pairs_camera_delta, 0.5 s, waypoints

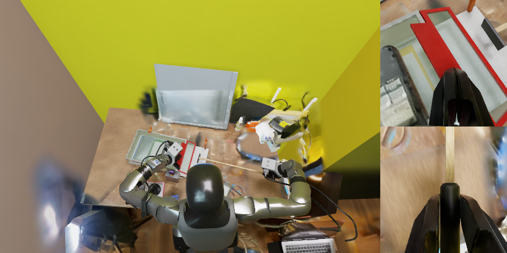R 365 227 1087, -37 35 86, 31 -82 48, 18. L -50 151 1156, 52 -5 86, 70 60 -39, 0. Camera 1156, -2 -50 -87

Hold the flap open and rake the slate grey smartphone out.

R: position x=-5 y=-1 z=+2 rotation rx=-0.1 ry=-0.4 rz=-0.6 grip=-18 | L: position x=-5 y=-4 z=+4 rotation rx=+1.0 ry=-0.5 rz=-0.1
